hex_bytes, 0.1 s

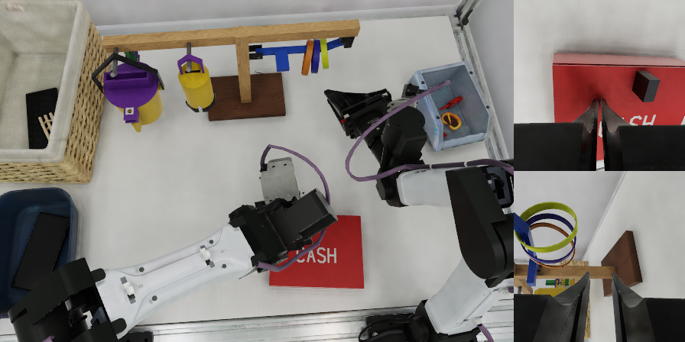R 154 703 405, -33 20 92, 33 94 -9, 19. L 61 741 138, 20 88 43, 96 -26 8, 0. Camera 811, -1 94 33, 100 1 0

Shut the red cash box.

800800800800800800BFD800800800800800800FFF
